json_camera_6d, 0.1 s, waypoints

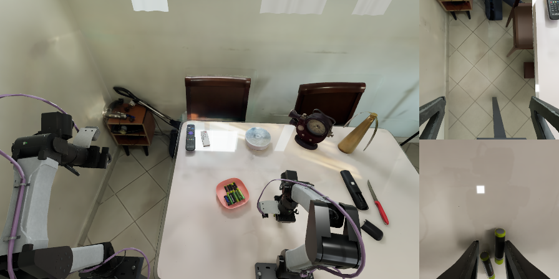R 293 325 863, 0 65 76, 4 -76 65, 26. L -391 66 702, 1 19 98, 100 5 -2, 90. Camera 885, 0 -64 -76
{"right": {"position": [0.293, 0.325, 0.863], "rotation": [-0.999, -0.030, 0.026, 0.039, -0.756, 0.654], "gripper": 0.026}, "left": {"position": [-0.391, 0.066, 0.702], "rotation": [0.057, -0.979, 0.194, 0.998, 0.054, -0.019], "gripper": 0.090}}

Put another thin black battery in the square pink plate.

{"right": {"position": [0.293, 0.320, 0.868], "rotation": [-0.999, -0.029, 0.025, 0.038, -0.772, 0.635], "gripper": 0.026}, "left": {"position": [-0.391, 0.066, 0.702], "rotation": [0.056, -0.979, 0.194, 0.998, 0.054, -0.018], "gripper": 0.090}}
